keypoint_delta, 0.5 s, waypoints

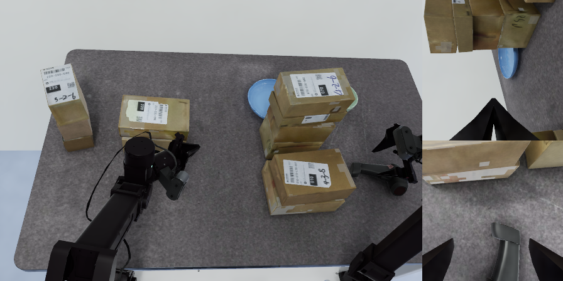R 575 776 462, -42 90 9, 1 -9 100, 72. L 41 723 443, 75 24 62, -18 97 -15, 0. Camera 911, 9 84 54, 99 -11 0

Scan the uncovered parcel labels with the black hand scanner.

R495518538574515477602532484 L332497534461492541458492542
